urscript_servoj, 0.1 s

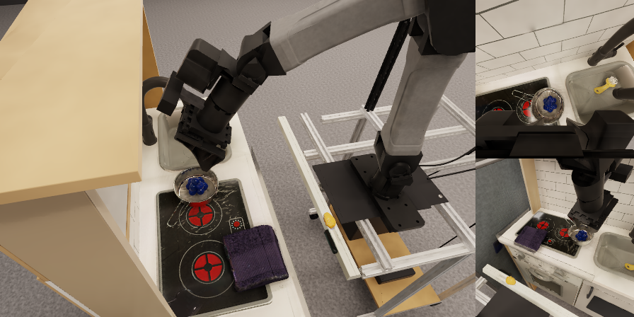R joints -19 98 67 -27 -5 -2, 371 -111 153, 53 -9 -85, -25 -97 -6, 48. Camera 396 298 612, -14 -65 -75, -98 21 0
servoj([-0.3244, 1.7031, 1.1649, -0.4754, -0.0850, -0.0339])
rq_move(90)

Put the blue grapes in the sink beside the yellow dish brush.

servoj([-0.2906, 1.7679, 1.2021, -0.5352, -0.0410, -0.0405])
rq_move(88)
